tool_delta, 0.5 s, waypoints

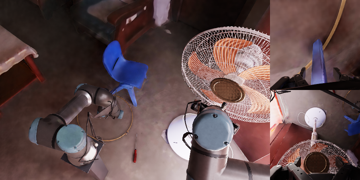R 271 601 294, 39 77 50, -79 0 61, 88. L -239 1604 994, 6 76 64, -55 -51 66, 72. Camera 1676, 0 84 54, 100 0 0

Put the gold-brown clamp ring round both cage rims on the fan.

R500500500 L502499511500500500499
